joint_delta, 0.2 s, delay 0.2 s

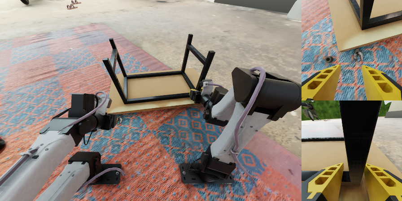R joints -18 107 24 68 -26 -6, 406 -272 75, 96 15 -23, 15 -99 -2, 42. L joints -2 39 21 -34 5 5, 215 201 78, 62 -10 -77, -15 -99 1, 46. Camera -83 3 546, 66 -1 -75, -1 -100 0

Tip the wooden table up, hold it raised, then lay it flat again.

R503499520491513501501 L500500500500500500499
